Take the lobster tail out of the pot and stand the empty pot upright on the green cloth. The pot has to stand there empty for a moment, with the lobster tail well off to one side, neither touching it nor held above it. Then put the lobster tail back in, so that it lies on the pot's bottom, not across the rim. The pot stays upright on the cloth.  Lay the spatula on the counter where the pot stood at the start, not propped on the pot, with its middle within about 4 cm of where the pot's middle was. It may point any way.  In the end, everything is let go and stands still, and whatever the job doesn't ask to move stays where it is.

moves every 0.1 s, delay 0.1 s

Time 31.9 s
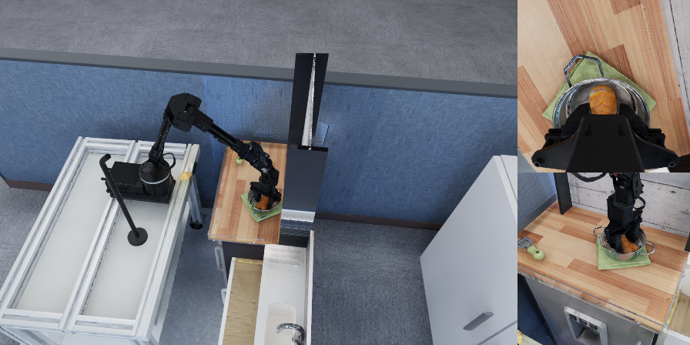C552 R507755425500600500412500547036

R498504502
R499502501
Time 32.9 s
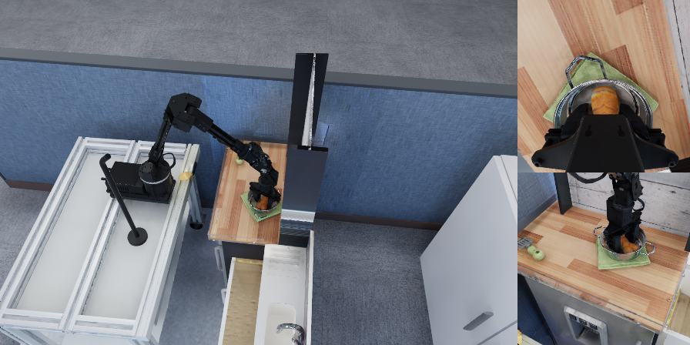C552 R506755426500600501411499546038

R497461512
R493474525499498498500
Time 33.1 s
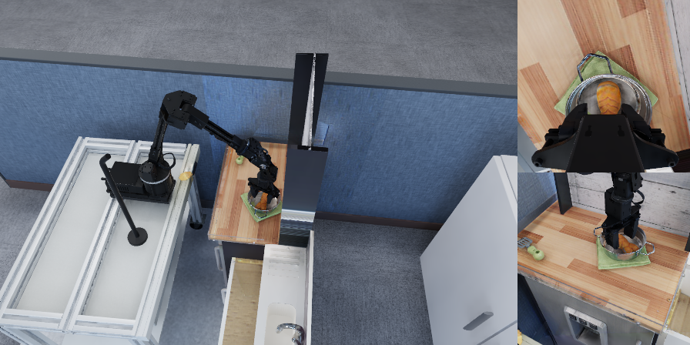C552 R505749426500600502411499546040

R488484534499497500500
R489492525499497502500
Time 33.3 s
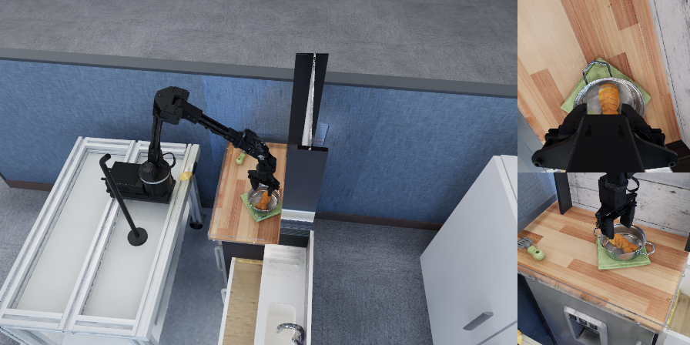C552 R505744430502600501411501546040

R491496524499497500500
R488498529499497500500
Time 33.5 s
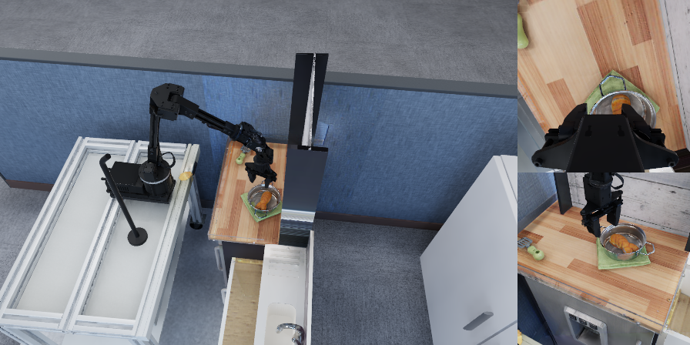C552 R503743436501600502411500545040

R486499537499495499500
R492498526499496499500
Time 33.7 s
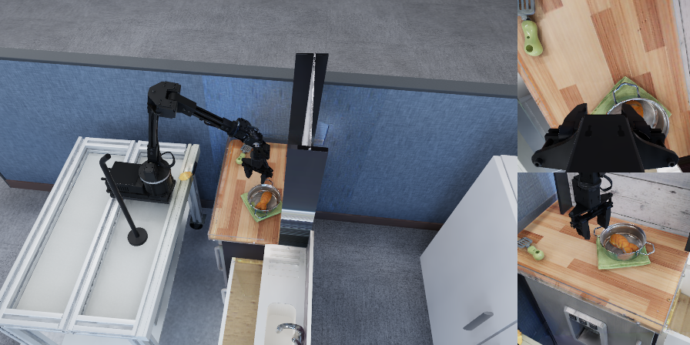C552 R499743441500600502410499544040

R492498524499497499500
R489498529499498499500
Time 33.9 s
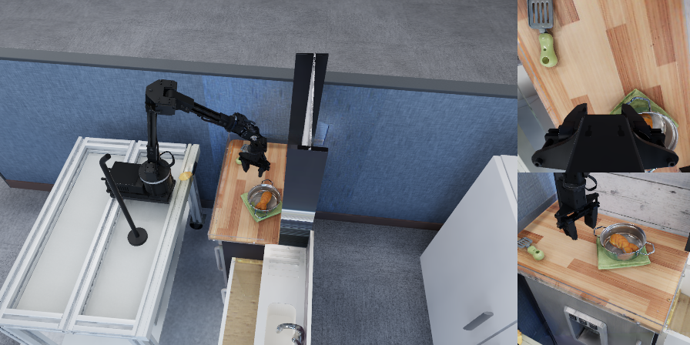C552 R498744446500600502409499542040

R486498537499495499500
R490499526499496499500
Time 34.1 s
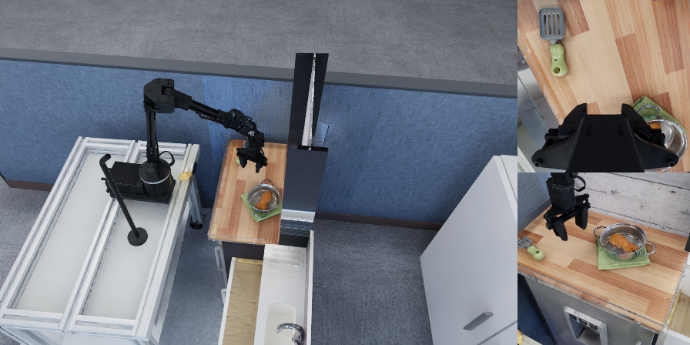C552 R495744452499600502409499542040

R491499525499497499500
R490499527499497499500
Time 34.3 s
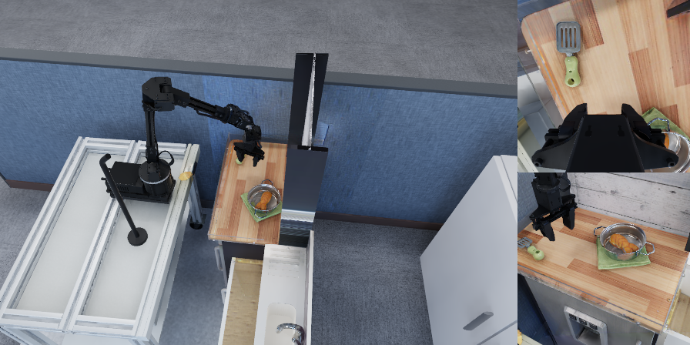C552 R494744457500600502409499541040

R488499530499495499500
R490499526499496499500
